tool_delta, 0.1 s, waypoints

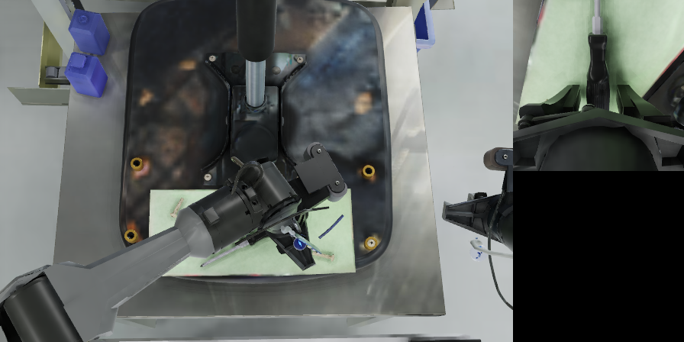R 321 792 203, 5 87 48, -99 0 10, 23. L 42 843 190, 16 98 9, -46 0 89, 37. Camera 919, 0 95 30, 100 0 0

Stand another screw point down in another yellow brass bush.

R499511494497502491501 L497501480500499500501
